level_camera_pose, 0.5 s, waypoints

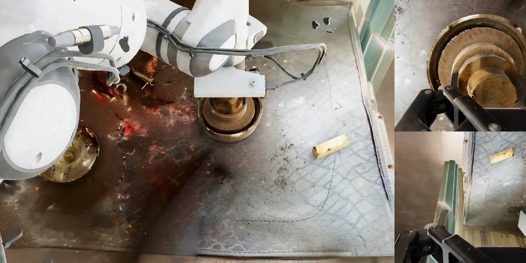R 339 493 333, 3 90 43, -100 1 4, 88. L -5 770 534, -1 100 0, -100 -1 6, 70. Camera 852, -8 86 51, 100 10 0
R585623333503590543400501504088 L499693384499600500400499506070

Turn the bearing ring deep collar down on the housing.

R569633343502593536400500505082 L495683382499600499400499506029
